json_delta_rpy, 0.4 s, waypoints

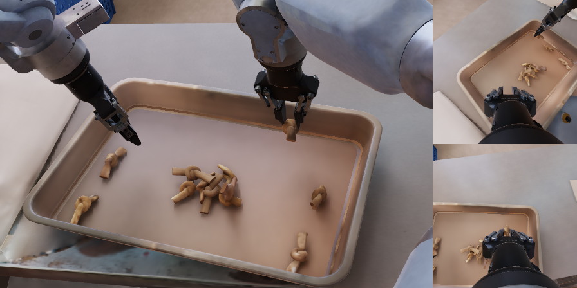R 680 -180 96, 26 -6 -96, -23 -97 0, 20. L 660 81 89, 18 -29 -94, -83 -56 1, 30. Camera 0 -198 705, 71 15 -69, 11 -99 -11

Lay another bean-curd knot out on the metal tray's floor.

{"right": {"position": {"x": 29.6, "y": -72.9, "z": -29.3}, "rotation": {"roll": -0.2, "pitch": 0.1, "yaw": -11.9}, "grip": 0.16}, "left": {"position": {"x": -9.7, "y": -42.3, "z": -2.7}, "rotation": {"roll": -0.5, "pitch": -0.9, "yaw": -29.5}}}
